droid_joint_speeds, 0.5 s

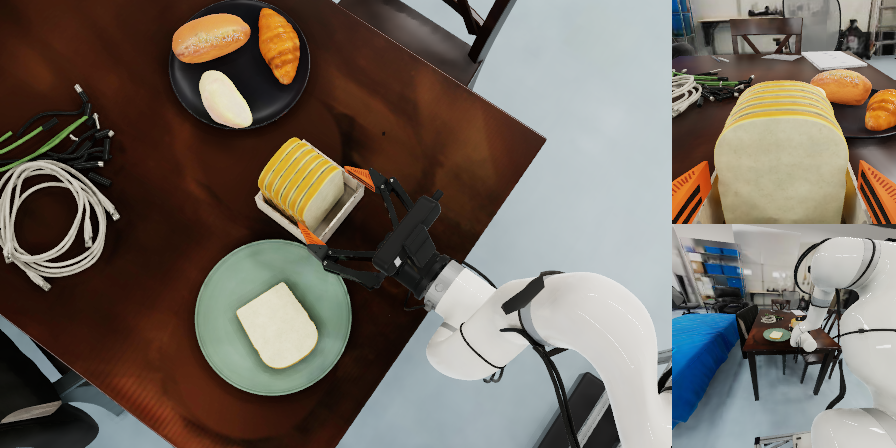R joints -5 -40 -53 -2 72 1, 810 -51 80, 100 -5 -8, -5 -100 0, 120. Camera 558 249 1429, 15 -20 -97, -81 -58 0

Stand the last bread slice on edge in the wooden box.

[0.01, 0.37, 0.26, -0.04, -0.28, -0.26, 0.16]
